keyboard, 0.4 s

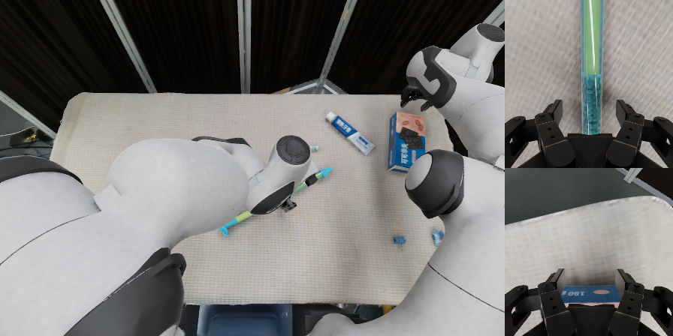R 571 794 558, 1 100 7, 97 1 -23, 60. L 82 806 234, -1 100 1, 48 1 -88, 64. Camera 852, 1 93 37, 100 -1 0

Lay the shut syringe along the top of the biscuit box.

R> a1 f20 s1 L> f11 s1 x40
